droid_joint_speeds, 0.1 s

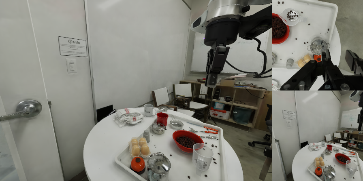R joints 10 -8 14 -134 11 130 2, 449 224 424, 0 14 -99, -26 96 13, 34. Camera 411 615 480, 62 -74 -25, -76 -64 2

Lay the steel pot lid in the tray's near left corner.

[0.01, 0.42, 0.01, 0.14, -0.19, 0.23, -0.11, 0.62]
